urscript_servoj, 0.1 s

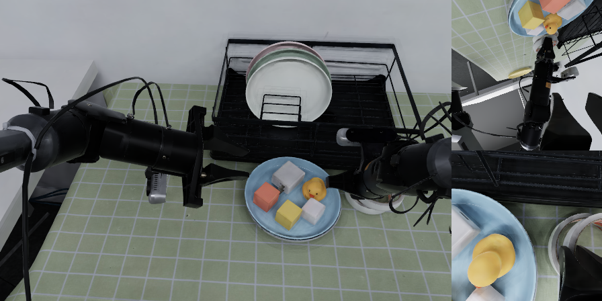R joints 20 118 -60 -56 16 74, 425 -204 41, 49 -3 -87, -5 -100 1, 11. L joints -11 107 -66 -78 57 -42, 360 28 201, 14 -87 -48, 94 -4 34, 30. Camera 21 35 615, 66 2 -75, -1 -100 -4
servoj([0.3569, 2.0607, -1.0448, -0.9690, 0.2741, 1.2865]) # right
rq_move(228) # right
servoj([-0.1926, 1.8710, -1.1518, -1.3606, 0.9926, -0.7346]) # left
rq_move(177) # left

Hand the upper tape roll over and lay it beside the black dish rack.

servoj([0.3470, 1.9995, -1.0909, -0.6213, 0.3350, 0.9657]) # right
rq_move(255) # right
rq_move(178) # left
